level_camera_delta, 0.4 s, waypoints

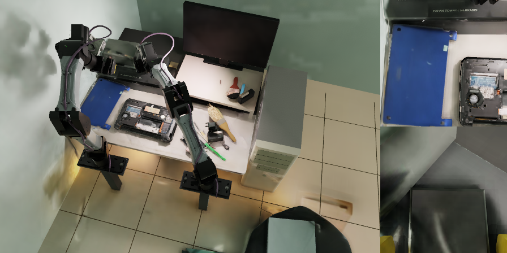R -226 1218 1088, -32 67 67, 90 0 43, 66. L -366 978 854, 11 88 46, 98 -1 -22, 94. Camera 1284, 0 86 51, 100 0 0

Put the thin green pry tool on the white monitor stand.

R530461451495498496497 L500500500
